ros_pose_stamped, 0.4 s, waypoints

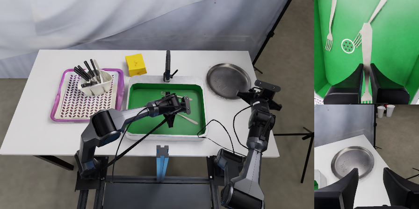R 242 -421 287, 77 -38 -51, -44 -90 1, 39. L 242 -59 121, 31 0 -95, -95 -5 -31, 10. Camera -170 3 974, 47 -1 -88, -2 -100 0
right_pose: {position: {x: 0.2420, y: -0.4213, z: 0.2866}, orientation: {x: 0.848, y: -0.194, z: 0.480, w: 0.114}}
right_gripper: {position: 0.0393}
left_pose: {position: {x: 0.2418, y: -0.0595, z: 0.1212}, orientation: {x: -0.716, y: 0.681, z: -0.112, w: 0.108}}
left_gripper: {position: 0.0103}

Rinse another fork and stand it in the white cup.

right_pose: {position: {x: 0.2398, y: -0.4222, z: 0.2874}, orientation: {x: 0.844, y: -0.195, z: 0.486, w: 0.118}}
right_gripper: {position: 0.0404}
left_pose: {position: {x: 0.2801, y: -0.1132, z: 0.1508}, orientation: {x: -0.704, y: 0.632, z: -0.248, w: 0.209}}
left_gripper: {position: 0.0000}
